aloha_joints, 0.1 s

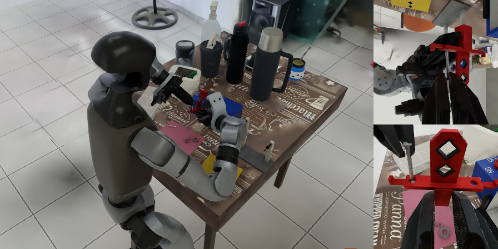R joints -41 -42 20 -12 40 37 58, 257 2 152, 0 95 -32, 100 -3 -9, 14. L joints -59 55 -11 -33 48 -75 -45, 233 19 198, 40 -70 -58, 83 54 -8, 2. Camera -240 -574 864, 43 56 -71, 79 -61 0
[-1.035, 0.966, -0.197, -0.578, 0.838, -1.300, -0.778, 0.02, -0.723, -0.733, 0.345, -0.217, 0.697, 0.649, 1.015, 0.17]

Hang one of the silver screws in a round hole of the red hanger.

[-1.044, 1.005, -0.226, -0.597, 0.866, -1.264, -0.731, 0.00, -0.722, -0.733, 0.345, -0.219, 0.697, 0.651, 1.012, 0.00]
